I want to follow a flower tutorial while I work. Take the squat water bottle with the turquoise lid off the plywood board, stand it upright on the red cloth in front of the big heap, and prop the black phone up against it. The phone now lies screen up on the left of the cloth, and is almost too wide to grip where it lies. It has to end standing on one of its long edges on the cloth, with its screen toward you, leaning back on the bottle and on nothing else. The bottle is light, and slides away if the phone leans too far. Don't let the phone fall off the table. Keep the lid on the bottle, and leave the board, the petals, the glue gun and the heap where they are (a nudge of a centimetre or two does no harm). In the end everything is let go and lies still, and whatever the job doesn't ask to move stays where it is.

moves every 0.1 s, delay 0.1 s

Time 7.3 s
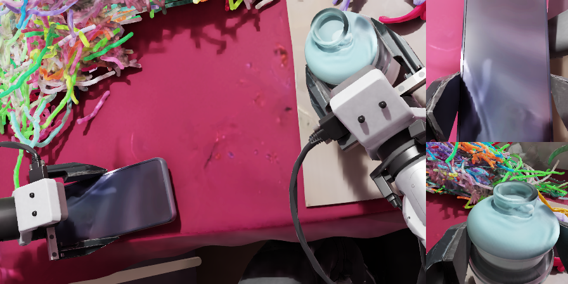C564 R460656284447520582584500554067e503643203 L384676245563577513525496403077e370615203

L500496505
L500498503
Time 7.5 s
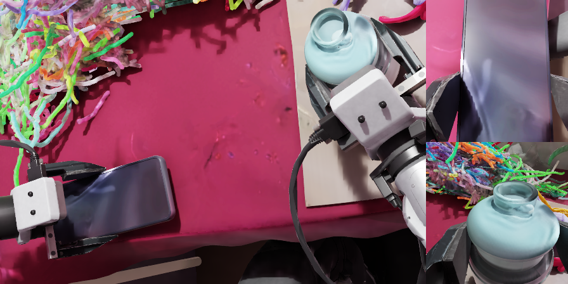C564 R460656284447519582584501554067e503643203 L384675245562577513525497403077e370615203

L500499502
hold
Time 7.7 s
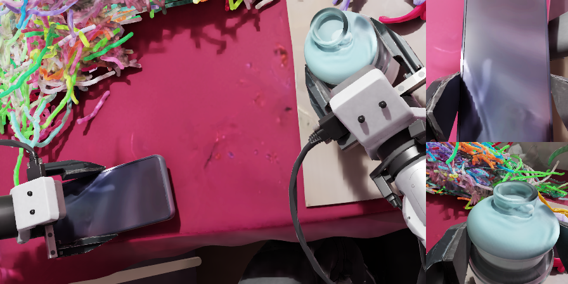C564 R460656284447519582584501554067e503643203 L384675245563577514525497403077e370615203

hold
hold
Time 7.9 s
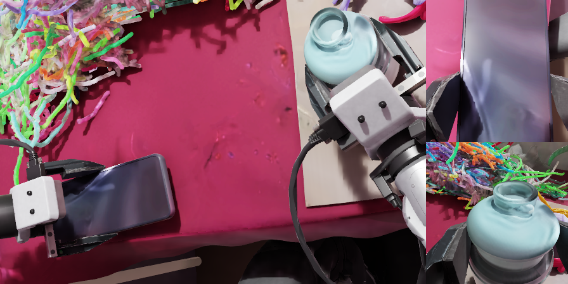C564 R460655284447519582584501554067e503643203 L384675246563577514525498403077e370615203

hold
R494500500500497500490 L499499500503500501490
R488500500500494500490 L499498500505500501490
R474501500499488500490 L499496500511500503490
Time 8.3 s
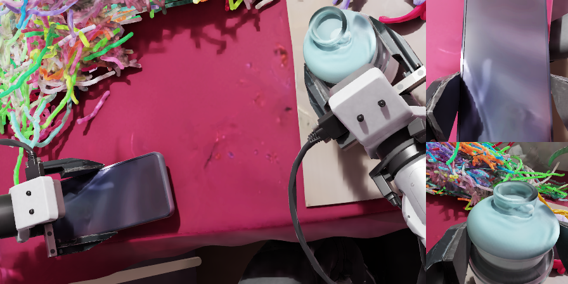C564 R459655285446519582583500555067e503643204 L384675246562577516525500403077e370615202

R463504499498482500490 L500494501516501504490
R471505499498486500490 L500495501513502503490
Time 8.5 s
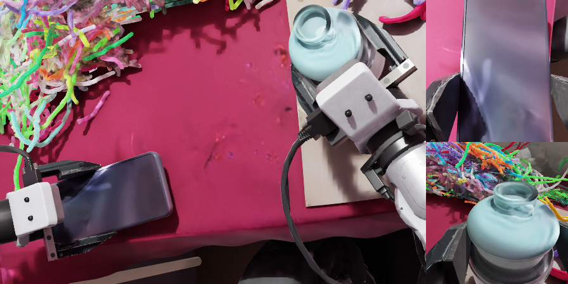C564 R455654285440518578579500561067e503644207 L383674246561577521526506404077e370614201

R471506498498486500490 L500493505515503503490
R466506498498484499490 L499494504517502504490
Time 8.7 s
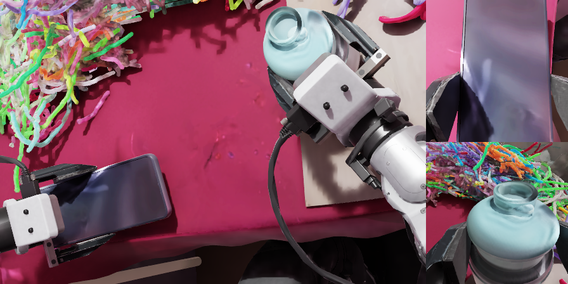C564 R449654286433518572573500568067e503644211 L383673246559576527525515404077e370612199

R469504499499485500490 L499496500513501503490
R468506497498485500490 L500496501514501503490
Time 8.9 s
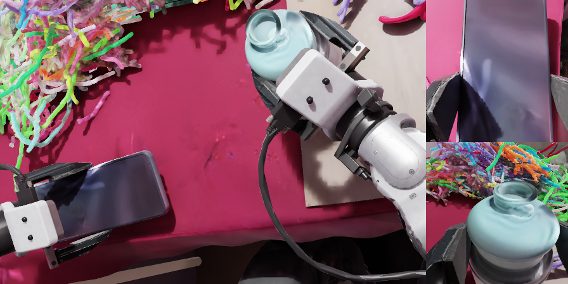C564 R443654286427518565566499575067e502645215 L383672246557575534524524406077e371612198

R464505497498483500490 L500495503517502503490
R466502498499485501490 L500496500514501503490
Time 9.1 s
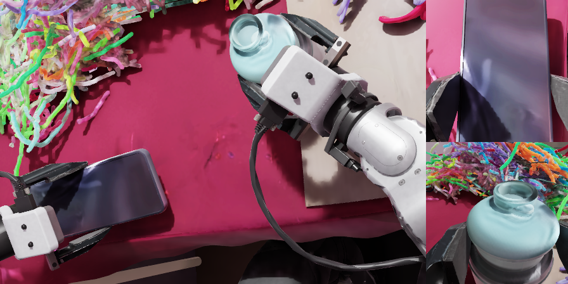C564 R438655286421519559560500580067e501645219 L382671247556573540523533408077e371613196

R466505496498485500490 L499496500514501503490
R463507494498484500490 L498497500514501504490
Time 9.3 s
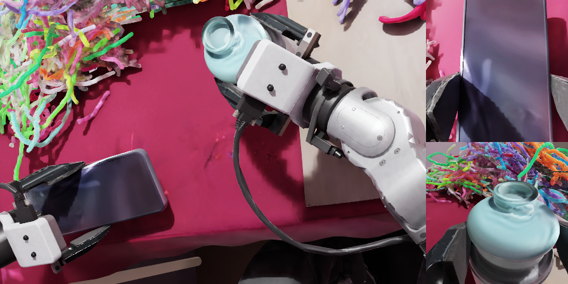C564 R431656285415520549550500586067e498645225 L382670248554570547521543412077e372614193

R461504495499484501490 L500497500514501503490
R461506494499484501490 L498498499514501504490
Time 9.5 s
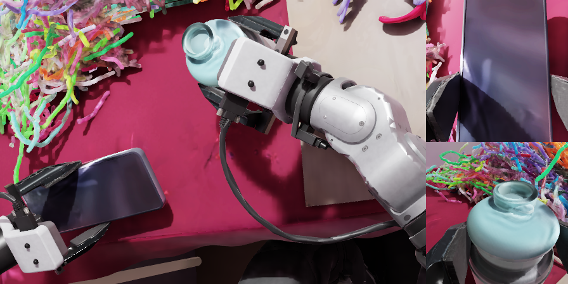C564 R426656285412519542543500590067e496645228 L382670248554567552520550416077e373615192

R460507494499484500490 L499497499515501503490
R461506494499485500490 L499498498514501503490
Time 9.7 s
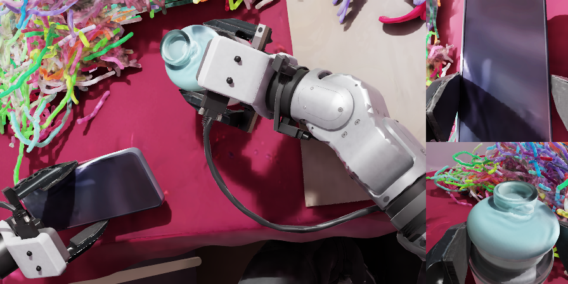C564 R419657284408519534535501594067e492645232 L382669249552563557519557420077e374617191

R466508494499486500490 L499497499516501504490
R469509494500487499490 L499497499519501504490
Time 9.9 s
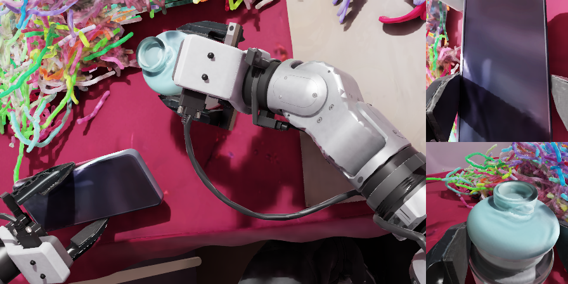C564 R412657283405519525526502597067e488644237 L381668249551558563517565426077e376620190

R479510496500491499490 L500497498521502504490e517529496
R489510497500495500490 L500497496521502505490
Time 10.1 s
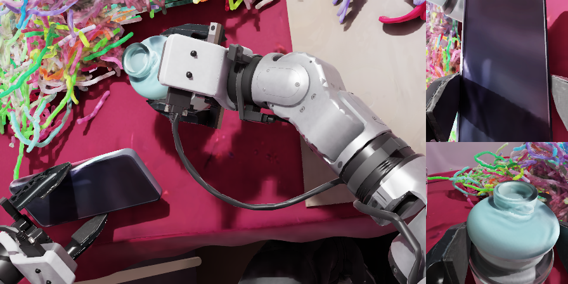C564 R408659282404519519519502598067e484642239 L381668250550551570515574435077e378624189

R497508499 L501499494520502505490
R497504499 L501500493520502505490
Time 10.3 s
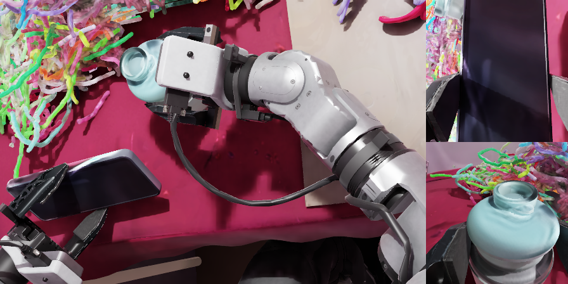C564 R407660282403519516517502598067e483642240 L381667250550542576513583446077e381630190

R498504500 L501502493515502504490
R498503500 L500504492510501503490
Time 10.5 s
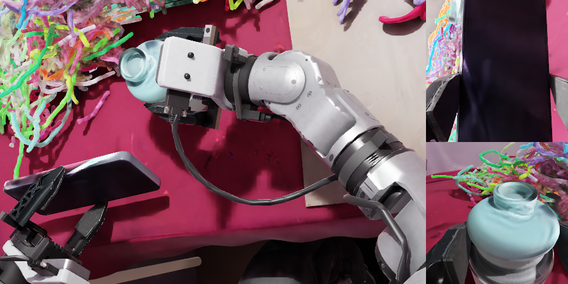C564 R406660282403517516517502599067e482642240 L381666251549532581510590458077e384634191

R499503500500500498514 L502503494505502502490e498494494
R499503500500500498514 L503502497503501501490e496491493
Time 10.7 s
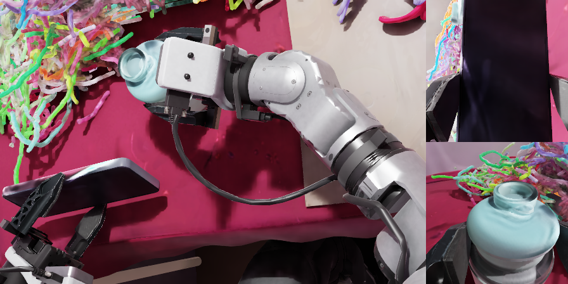C564 R406660282403517516516502599068e482642240 L381666250548529583508593463077e384635191

R505502498500500498511 L503502499
R512499497 L505499501
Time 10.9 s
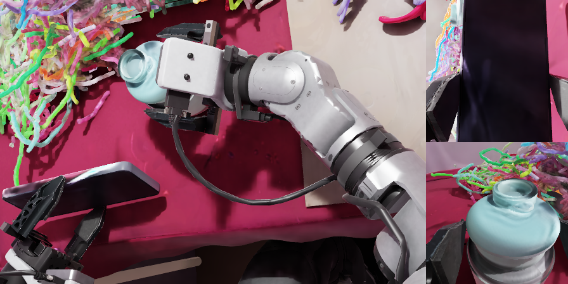C564 R406661281403519516516502599079e483642240 L381667249548529582506593464077e383633190

R525494495 L506498503
R534492494 L509499504
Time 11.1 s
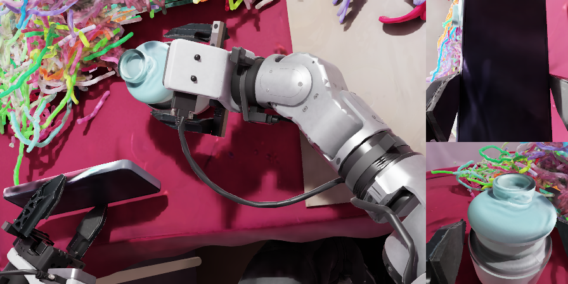C564 R409661281403520516517502599079e485643239 L381666249548528583506593465077e383633190

R528490495 L508500504e498494495
R520491493497496499465 L509499507e497494495
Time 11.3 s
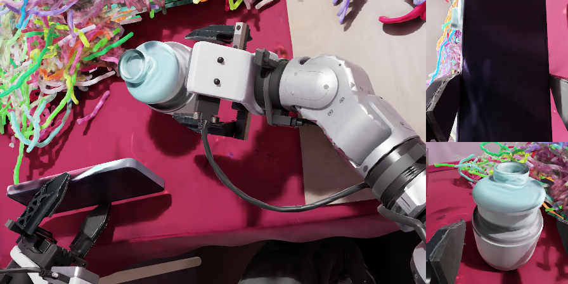C564 R416661280404521516517501599079e490643237 L383666250549528583506593464077e384633190

R517495492494493497465 L512499511
R515502490490491493478 L518499514
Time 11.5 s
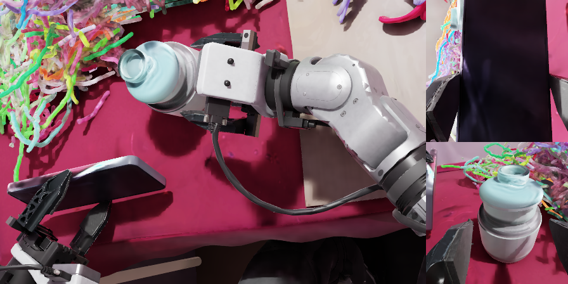C564 R419660279403522513514502599057e493643236 L383666251549529582505593464077e383632189

R508504489489489491500 L519499515
R504506489488488490500 L519499515
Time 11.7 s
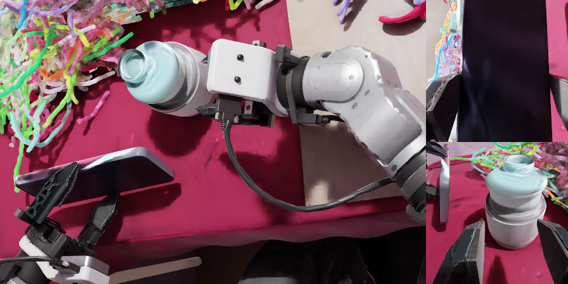C564 R421661277404527506508507599045e495642238 L386667253549529582506593464077e385633188

R504509488488488489500 L518498516e504505500
R504507491490492493500 L513498511e502502500
